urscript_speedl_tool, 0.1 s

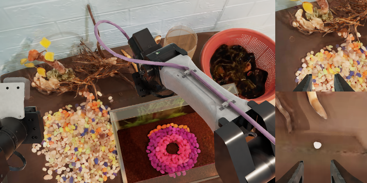R 35 690 303, -8 98 20, 95 1 31, 27. L -241 536 172, -1 76 65, 100 -1 3, 21. Camera 754, 0 92 38, 100 0 0

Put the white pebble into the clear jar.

speedl(in_tool([-0.009, -0.006, 0.004, 0.00, 0.00, 0.00]), a=5) # right
rq_move(180) # right
speedl(in_tool([0.000, 0.000, 0.000, 0.04, 0.01, 0.02]), a=5) # left
rq_move(192) # left
